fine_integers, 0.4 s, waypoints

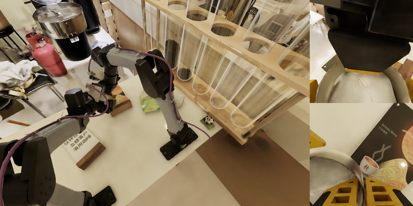R 404 -68 114, 9 33 -94, 57 -79 -22, 5. L 377 -38 124, 54 -70 -47, -81 -58 -7, 93. Camera -123 4 705, 46 -33 -83, -58 -81 0
40422,-6822,11422,-27113,-8249,-2648,454,37726,-3761,12396,20992,-11376,13027,9300

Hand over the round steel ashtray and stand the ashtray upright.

40422,-6822,11423,-27105,-8279,-2639,0,37774,-3709,12270,21108,-11306,13025,5600
